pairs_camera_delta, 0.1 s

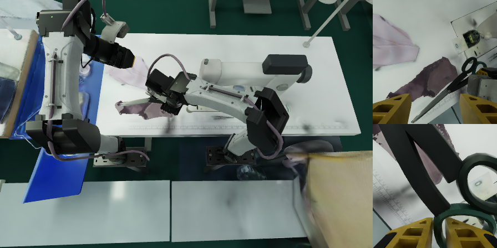R -52 -81 785, -12 4 99, 46 -88 10, 10. L -203 -212 651, 40 0 92, 87 32 -38, 44. Camera 840, 5 -31 -95

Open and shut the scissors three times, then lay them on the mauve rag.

R: position x=+7 y=+19 z=+21 rotation rx=-9.9 ry=+2.7 rz=+6.8 grip=-10 | L: position x=-24 y=-2 z=-12 rotation rx=+2.2 ry=-6.1 rz=-4.2 grip=+1
